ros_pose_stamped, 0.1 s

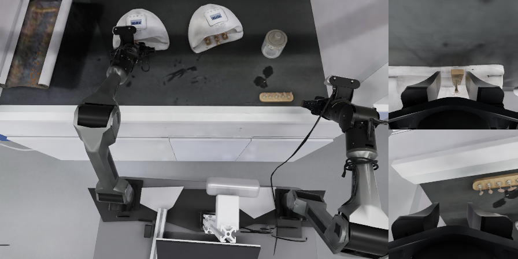R 292 -342 128, 52 -8 -85, 16 99 0, 39. L 554 303 24, 71 10 -69, -13 99 1, 41. Camera -44 40 852, 31 2 -95, 5 -100 0
right_pose: {position: {x: 0.2923, y: -0.3416, z: 0.1280}, orientation: {x: 0.076, y: 0.958, z: -0.020, w: 0.275}}
right_gripper: {position: 0.0390}
left_pose: {position: {x: 0.5539, y: 0.3032, z: 0.0239}, orientation: {x: -0.061, y: 0.918, z: 0.029, w: 0.390}}
left_gripper: {position: 0.0412}

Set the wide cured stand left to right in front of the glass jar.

right_pose: {position: {x: 0.2925, y: -0.3417, z: 0.1281}, orientation: {x: 0.076, y: 0.958, z: -0.020, w: 0.275}}
right_gripper: {position: 0.0391}
left_pose: {position: {x: 0.5529, y: 0.3054, z: 0.0249}, orientation: {x: -0.066, y: 0.918, z: 0.030, w: 0.391}}
left_gripper: {position: 0.0403}
